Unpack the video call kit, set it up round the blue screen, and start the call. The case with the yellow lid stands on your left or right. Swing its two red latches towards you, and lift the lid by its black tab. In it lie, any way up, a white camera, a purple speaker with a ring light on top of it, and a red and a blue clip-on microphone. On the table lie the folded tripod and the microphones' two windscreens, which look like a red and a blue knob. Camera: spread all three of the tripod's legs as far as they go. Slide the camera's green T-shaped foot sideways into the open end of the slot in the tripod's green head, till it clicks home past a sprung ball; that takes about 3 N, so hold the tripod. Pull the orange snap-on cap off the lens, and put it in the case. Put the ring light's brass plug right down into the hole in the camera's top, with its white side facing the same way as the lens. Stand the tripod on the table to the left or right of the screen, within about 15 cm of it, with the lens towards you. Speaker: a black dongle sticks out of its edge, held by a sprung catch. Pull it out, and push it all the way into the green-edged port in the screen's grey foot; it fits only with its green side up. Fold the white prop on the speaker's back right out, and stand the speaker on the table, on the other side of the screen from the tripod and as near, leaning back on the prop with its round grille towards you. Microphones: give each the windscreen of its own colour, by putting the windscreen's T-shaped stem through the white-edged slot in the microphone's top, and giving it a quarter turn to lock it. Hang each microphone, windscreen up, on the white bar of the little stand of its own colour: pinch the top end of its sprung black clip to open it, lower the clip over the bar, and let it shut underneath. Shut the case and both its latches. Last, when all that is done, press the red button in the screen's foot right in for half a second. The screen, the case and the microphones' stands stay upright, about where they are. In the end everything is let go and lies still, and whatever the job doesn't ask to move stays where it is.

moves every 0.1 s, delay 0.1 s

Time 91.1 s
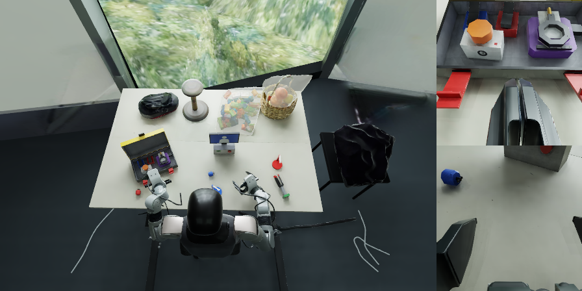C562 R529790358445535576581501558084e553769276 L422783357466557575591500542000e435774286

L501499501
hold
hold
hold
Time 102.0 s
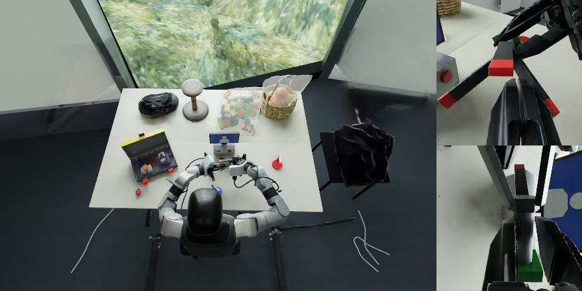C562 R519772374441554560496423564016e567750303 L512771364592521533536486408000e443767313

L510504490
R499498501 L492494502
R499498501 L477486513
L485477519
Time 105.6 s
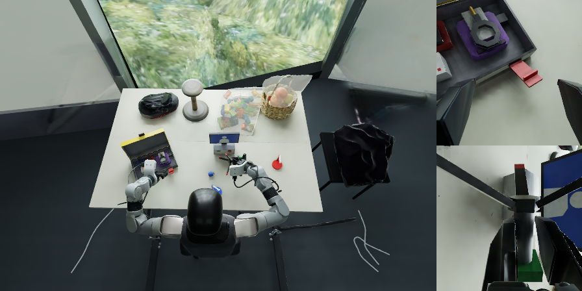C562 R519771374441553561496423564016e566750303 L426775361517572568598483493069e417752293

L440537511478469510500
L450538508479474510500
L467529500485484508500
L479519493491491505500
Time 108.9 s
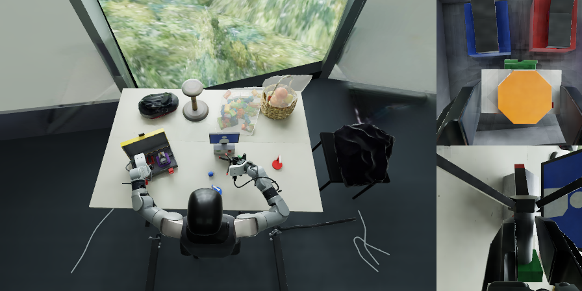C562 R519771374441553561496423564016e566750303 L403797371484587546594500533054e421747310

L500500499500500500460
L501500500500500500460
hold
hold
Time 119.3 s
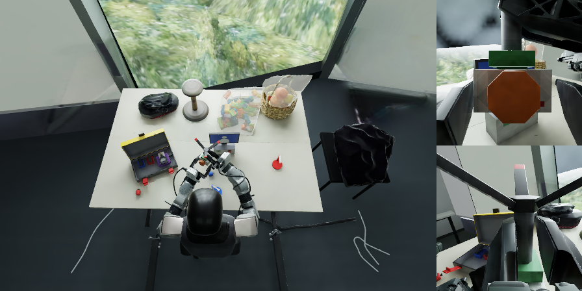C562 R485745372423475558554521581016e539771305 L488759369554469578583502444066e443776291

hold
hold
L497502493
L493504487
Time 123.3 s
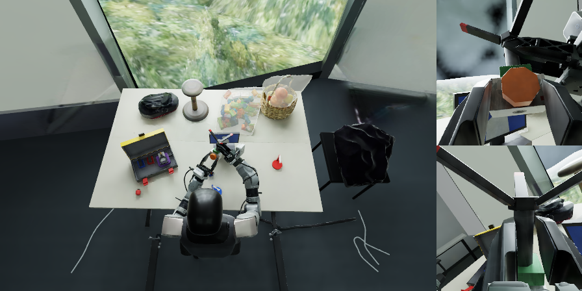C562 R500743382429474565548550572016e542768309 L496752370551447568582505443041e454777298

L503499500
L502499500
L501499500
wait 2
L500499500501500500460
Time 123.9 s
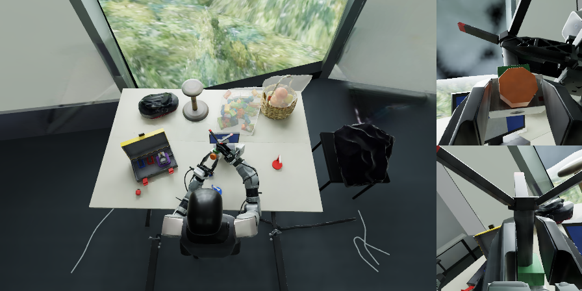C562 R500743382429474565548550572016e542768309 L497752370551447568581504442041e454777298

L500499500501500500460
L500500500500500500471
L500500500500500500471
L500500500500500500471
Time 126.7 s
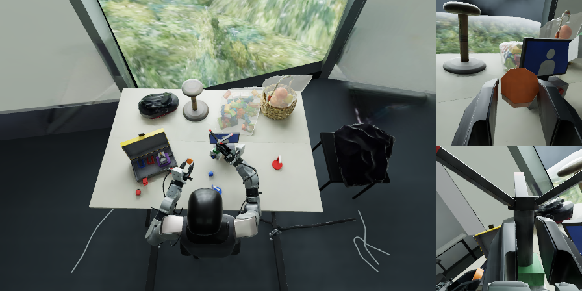C562 R500743382429474565548550572016e542768309 L465762369537495593592489463029e431770283

L426527506465484506490
L425527506465483505490
L422528505465483505490e480472523
L421528504465482505490e484471529
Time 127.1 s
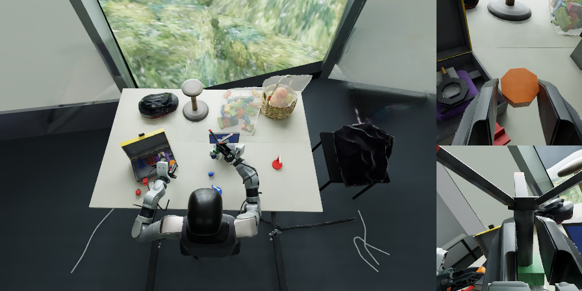C562 R500743382429474565548550572016e542768309 L441772371520537591598488484029e420760286

L420529503465482506490
L420530501464482506490
L431530498468484504490
L439528494473485505490
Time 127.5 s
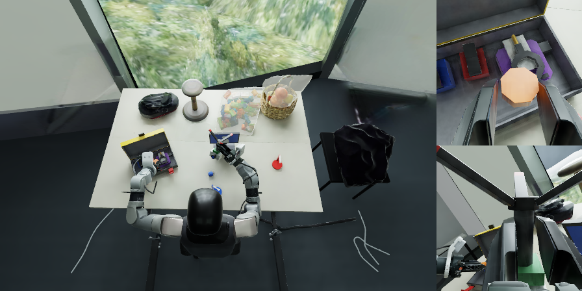C562 R500743382429474565548550572016e542768309 L417780375501570571600493505029e417749299

L459520491483490504490
L474510491492493503490
L487503493497496501490
L491496499501497501490
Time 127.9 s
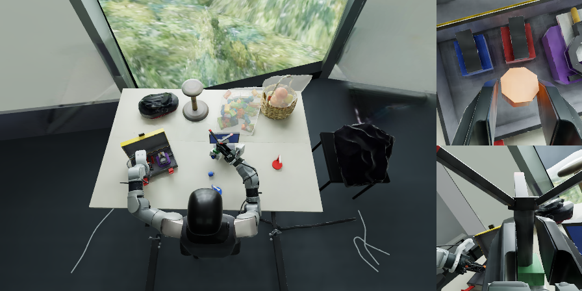C562 R500743382429474565548550572016e542768309 L407787373493583555599499514029e418744307

L491494500501497501490
L492493501502498501490
L493494501
L496495501
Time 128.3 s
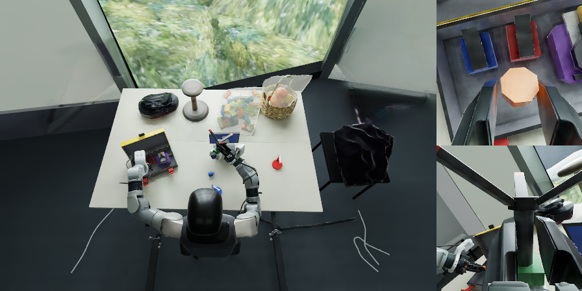C562 R500743382429474565548550572016e542768309 L406787373492583555599499515029e418743307

L497497501
L498498501
hold
hold
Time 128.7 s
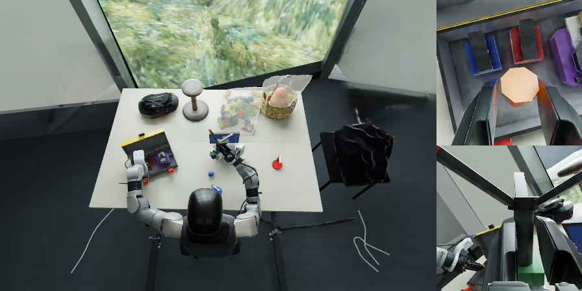C562 R500743382429474565548550572016e542768309 L405786373492583556599499516029e418743307

hold
hold
L501508500
L501515500
L500520500
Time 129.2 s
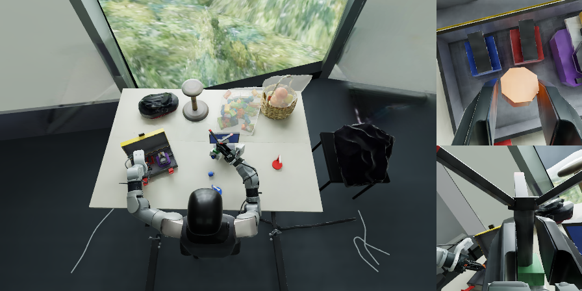C562 R500743382429474565548550572016e542768309 L405787373491582556599500516029e418744307

L501523499
L501523499
L501523499
L500516500
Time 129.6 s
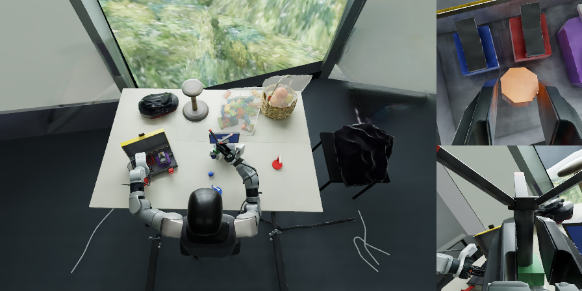C562 R500743382429474565548550572016e542768309 L405794373491582556599499516029e419747307

L500509499
L500505498
L502503499
L502503498
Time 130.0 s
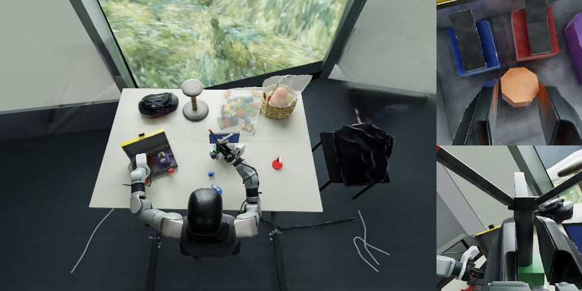C562 R500743382429474565548550572016e542768309 L405797373491582556599500516029e420748307

L502504498
L502503499
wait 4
L500500500500500501514
L500500500500500501514
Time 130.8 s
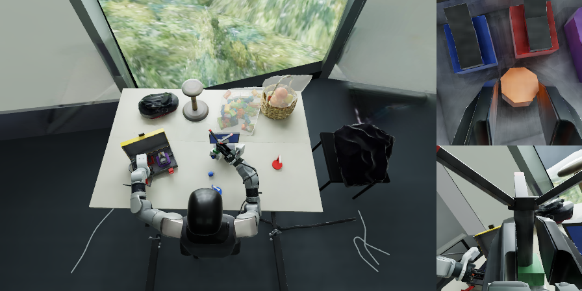C562 R500743382429474565548550572016e542768309 L405797373492583556599499516030e420748307

L501499500500500500512
L500500500
hold
hold
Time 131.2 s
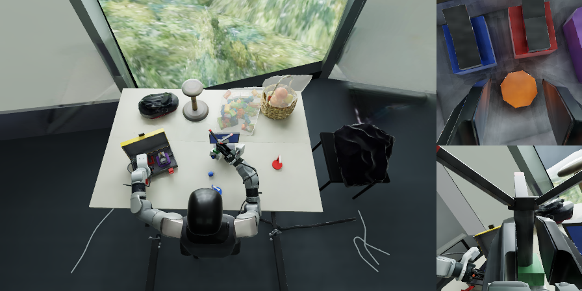C562 R500743382429474565548550572016e542768309 L405797373491583556599500516042e420748307

hold
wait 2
L501490496
L501480492
L504467492
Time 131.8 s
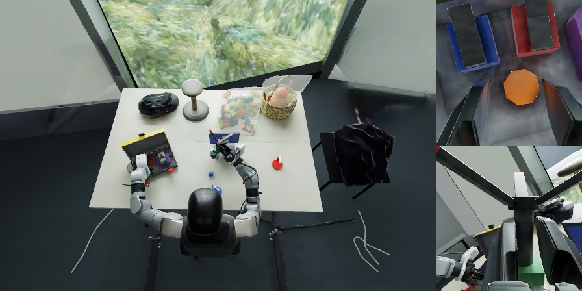C562 R500743382429474565548550572016e542768309 L405796372491583555599500516042e419747307

L504459494
L504472496
L504487499
L502497500
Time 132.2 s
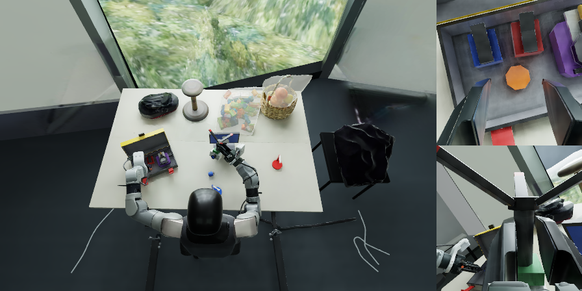C562 R500743382429474565548550572016e542768309 L405785370491583555599500516042e417743305

L501498500
L501498500
L500497501
hold
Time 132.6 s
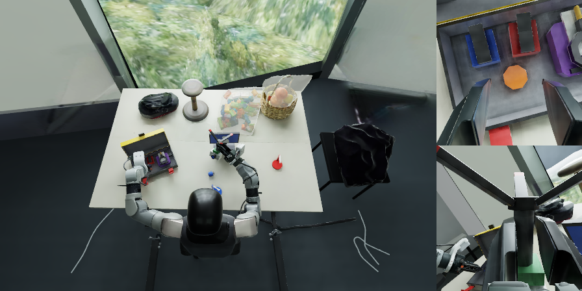C562 R500743382429474565548550572016e542768309 L406785370491583556599500516042e417743305

hold
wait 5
R502502498 L503497499503508506526
R504504495499500500490 L506493497505517511526
R504509492495499498490 L515488497509530520513
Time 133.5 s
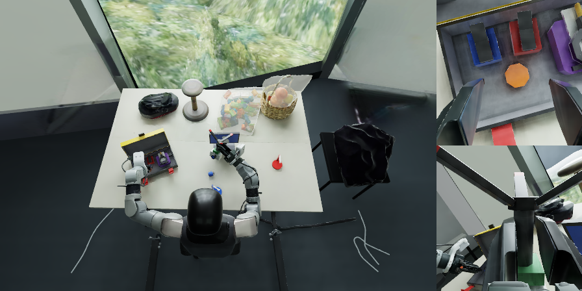C562 R500743381429474565548550572016e543768308 L405784369491582557599503512060e416742302

R503512491492498497490 L523483498512538525500
R498518492487496495490 L533483498514543528500
R495522493485495494490 L538479501516544527500
R490526494481494492490 L542478503517545527500
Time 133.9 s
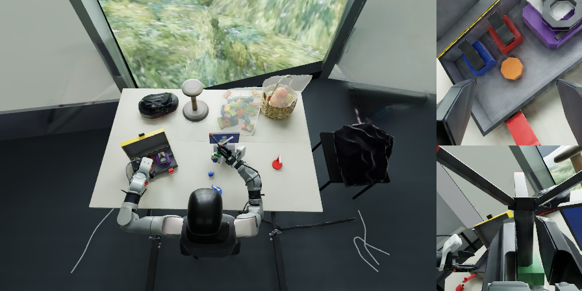C562 R501748379426484566549555568016e545768307 L411782365495574567590531471067e412737292

R487528495480494491490 L543477503517545527500
R484530495477493490490 L547478501517545527500
R483534497475493489490 L549480499516545528500
R481535497474493489490 L552483498516545528500
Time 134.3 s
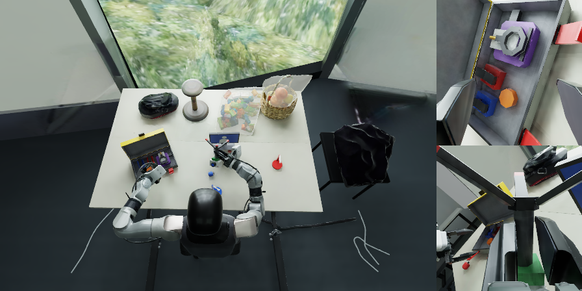C562 R496756378421508561551564558016e545766310 L424778363512564576550562440067e412730286

R480535497474493489490 L553486496516544528500
R479534496475493490490 L556491493514543528500
R480533497476493490490 L558497489512542529500
R482530497478494491490 L560502487511542528500e498522510
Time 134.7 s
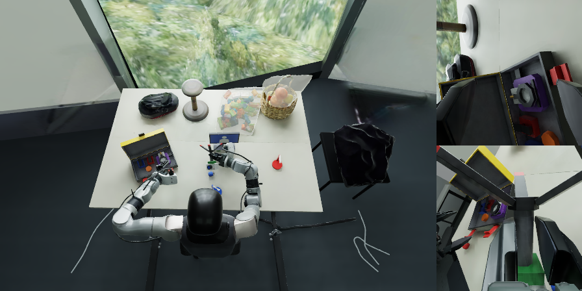C562 R490766378420534549556570543016e542761318 L444771363533556576491582444067e413726289

R484527497479494492490 L560511484509541529500
R487523497482495494490 L562513484509541531500
R490519497485496495490 L564513484510541532500
R494514497491498496490 L555513486508534527500
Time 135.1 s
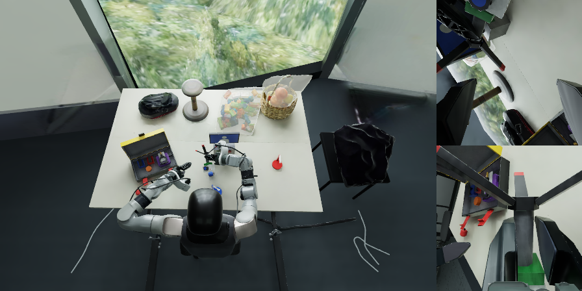C562 R484774378421550535561573531016e537754325 L468769360551558563442578475067e413736296

R496509497495499498490 L544514488505526523500
R497504497 L523513492502514514500
R498502498 L508509496500505506500
R498501498 L499506498
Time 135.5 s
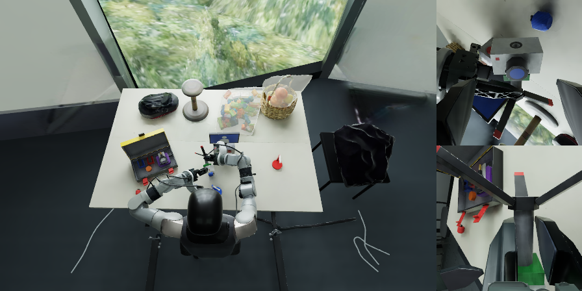C562 R483777377422554532562573527016e536752326 L482772357554566552422563501067e418744307

R498500499 L501502499
R498500499 L501501499
L501501499
hold
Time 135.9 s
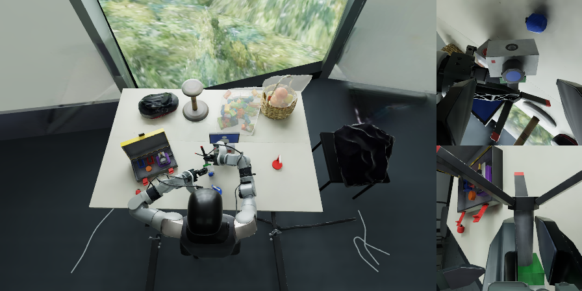C562 R483777377422554531562574527016e535752326 L482773356553567552421562501067e418744307

hold
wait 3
L510508505499501498500
L518517510498502497500
L518522514
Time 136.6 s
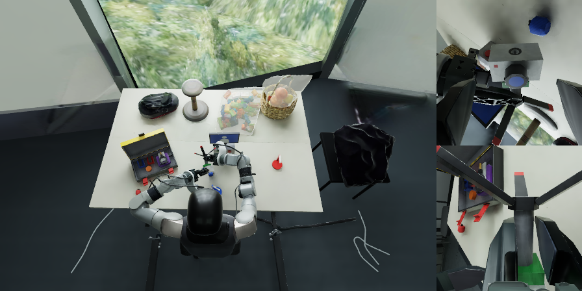C562 R483777377422554531562574527016e535752327 L484774357555566551423564501067e420746308

L513521514
L506513509
L502506505
L499501502
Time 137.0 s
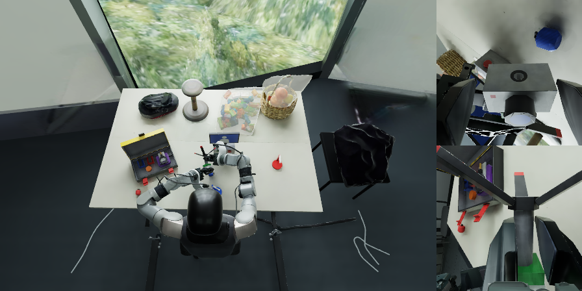C562 R483777377422554531562574527016e535752327 L489780360556566549424564500067e424751312

hold
hold
hold
hold
hold
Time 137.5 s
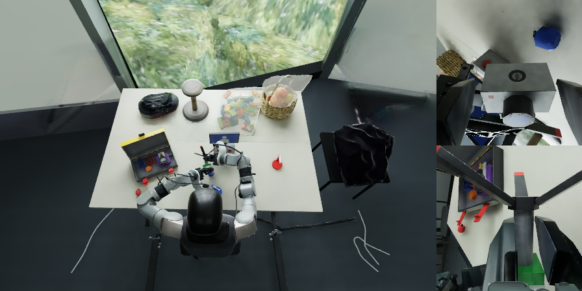C562 R483777377422554531562574527016e535752327 L489780361556566549423564501067e424751312

hold
L500500501500500500460
L500500501500500500460
L499501500500500500460
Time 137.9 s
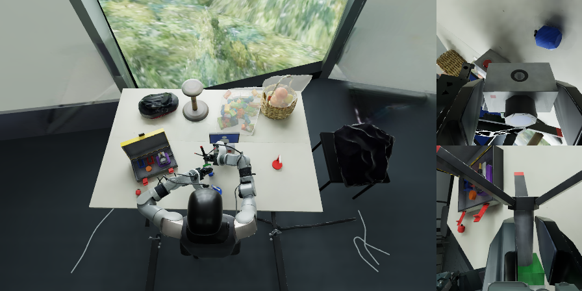C562 R483777377422554531562574527016e535752327 L489780361556566550423564501054e424751312

L499500500500500500460
L500500500500500500460
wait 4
R500500499499499500514
R500500499499499500512
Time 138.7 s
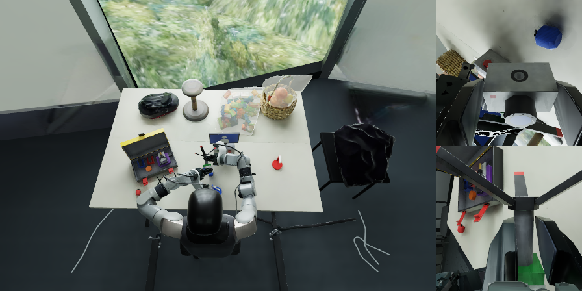C562 R483777377422554531562574527017e535752327 L489780361556566550423564501054e424750312

R501501500500500500509
R502502501
R502502501
R502501501
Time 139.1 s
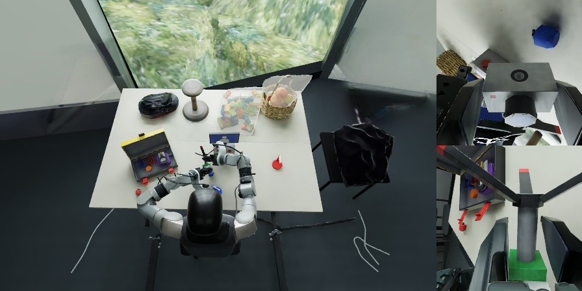C562 R483777377421554530561574528027e535752327 L489780361555567550423564500054e424750312

R501500501
hold
R507496499
R513492496
